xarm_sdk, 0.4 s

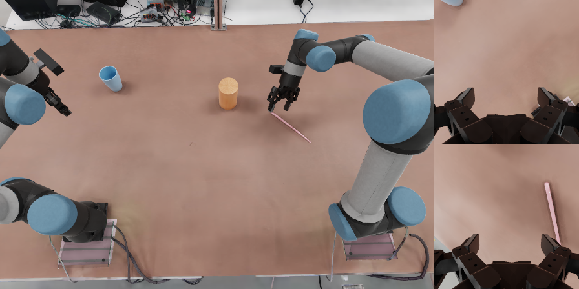R 412 -222 112, -54 24 -80, 33 -82 -47, 85. L 328 530 323, -1 -1 -100, -68 -74 1, 85. Camera -117 26 1033, 38 0 -92, -2 -100 -1
right.set_servo_cartesian([412.4, -221.8, 112.2, -149.8, 21.6, 33.8])
right.set_gripper_position(849)
left.set_servo_cartesian([328.5, 530.2, 323.4, 179.2, 0.2, -42.6])
left.set_gripper_position(850)

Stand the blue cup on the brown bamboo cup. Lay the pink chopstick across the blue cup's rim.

right.set_servo_cartesian([377.6, -288.9, 101.4, -170.5, 4.8, 42.0])
right.set_gripper_position(850)
left.set_servo_cartesian([328.4, 530.2, 323.4, 179.2, 0.2, -42.6])
